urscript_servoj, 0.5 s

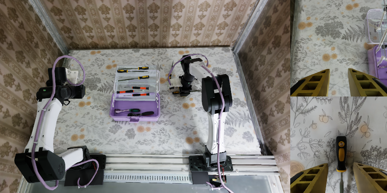R joints 10 125 94 -58 -10 -86, 401 -193 23, -2 16 -99, 99 12 -1, 39. L joints 3 67 63 -51 4 7, 300 328 209, 57 0 -82, -2 -100 -1, 25. Camera -150 -38 954, 48 5 -87, 2 -100 -5
servoj([0.1667, 2.1816, 1.6360, -1.0075, -0.1725, -1.4939]) # right
rq_move(149) # right
servoj([0.0600, 1.1639, 1.0938, -0.8932, 0.0674, 0.1220]) # left
rq_move(186) # left

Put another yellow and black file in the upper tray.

servoj([0.1631, 2.2025, 1.6072, -0.9602, -0.1753, -1.4970]) # right
rq_move(147) # right
rq_move(185) # left
